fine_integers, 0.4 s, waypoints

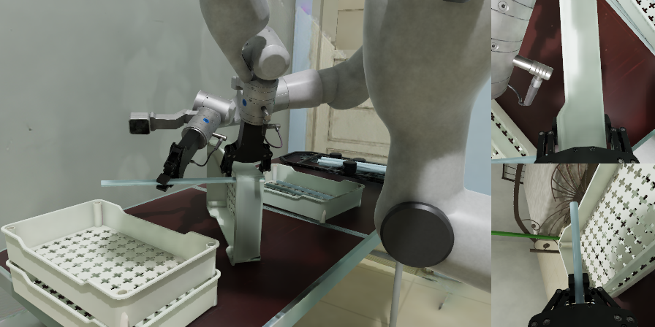R 419 143 190, -12 91 -40, 37 -33 -87, 10. L 325 8 182, 31 -29 -91, -75 -66 -4, 57. Camera -20 687 411, 43 -86 -26, -89 -45 0
41895,14276,18960,-19306,-4557,-1337,999,32451,753,18182,26681,-12165,6174,5742

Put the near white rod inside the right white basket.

43457,15779,18920,-19304,-4568,-1246,0,32649,937,18151,26750,-12150,6211,1643
